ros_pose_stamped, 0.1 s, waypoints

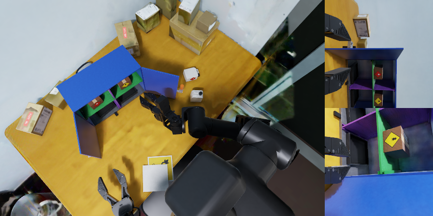R 482 -175 74, 90 -3 -44, -9 -99 -12, 21. L 328 193 120, 97 -26 -1, -26 -97 0, 60. Camera 163 26 1028, 21 -22 -95, -73 -69 0
right_pose: {position: {x: 0.4816, y: -0.1747, z: 0.0744}, orientation: {x: -0.846, y: 0.070, z: -0.528, w: 0.026}}
right_gripper: {position: 0.0205}
left_pose: {position: {x: 0.3281, y: 0.1929, z: 0.1196}, orientation: {x: 0.703, y: -0.094, z: 0.699, w: 0.091}}
left_gripper: {position: 0.0605}

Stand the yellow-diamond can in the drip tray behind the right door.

right_pose: {position: {x: 0.3958, y: -0.2106, z: 0.1016}, orientation: {x: -0.825, y: 0.040, z: -0.541, w: 0.160}}
right_gripper: {position: 0.0380}
left_pose: {position: {x: 0.3280, y: 0.1931, z: 0.1194}, orientation: {x: 0.703, y: -0.093, z: 0.699, w: 0.093}}
left_gripper: {position: 0.0598}
